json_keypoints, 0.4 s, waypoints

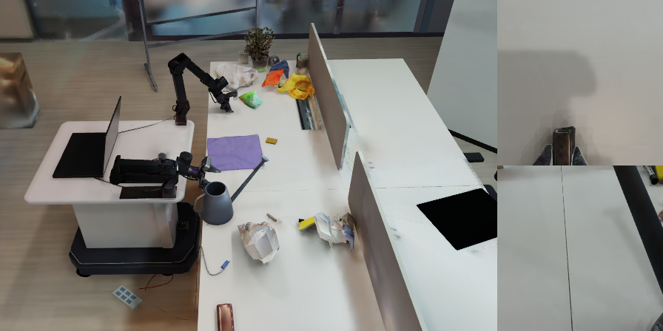R 238 -309 100, 95 -5 -30, -8 -99 -8, 88. L 290 420 15, 53 -2 -85, -2 -100 1, 12. Camera 355 -2011 1601, 2 77 -64, 100 -2 0
{"right": {"points": [123.8, -303.5, 136.1, 242.0, -255.4, 104.2, 233.9, -362.6, 95.2]}, "left": {"points": [226.9, 423.1, 116.8, 289.7, 404.6, 15.0, 290.5, 436.1, 14.7]}}

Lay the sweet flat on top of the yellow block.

{"right": {"points": [123.8, -303.4, 136.2, 242.0, -255.3, 104.4, 234.0, -362.6, 95.3]}, "left": {"points": [300.2, 338.3, 142.0, 364.6, 319.8, 42.0, 366.9, 339.6, 41.8]}}
